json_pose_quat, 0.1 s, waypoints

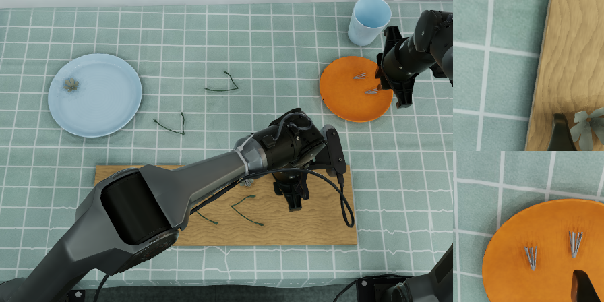R 408 -318 68, 14 1 -99, -99 -7 -14, 17. L 229 -124 29, -1 -7 -100, -100 -8 2, 31. Camera -2 10 847, 34 -3 -94, -3 -100 2
{"right": {"position": [0.408, -0.318, 0.068], "rotation": [0.051, -0.729, 0.681, -0.051], "gripper": 0.017}, "left": {"position": [0.229, -0.124, 0.029], "rotation": [0.029, 0.736, -0.676, 0.018], "gripper": 0.031}}

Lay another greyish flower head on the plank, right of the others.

{"right": {"position": [0.409, -0.318, 0.070], "rotation": [0.052, -0.726, 0.684, -0.051], "gripper": 0.018}, "left": {"position": [0.232, -0.124, 0.031], "rotation": [0.027, 0.736, -0.676, 0.028], "gripper": 0.020}}
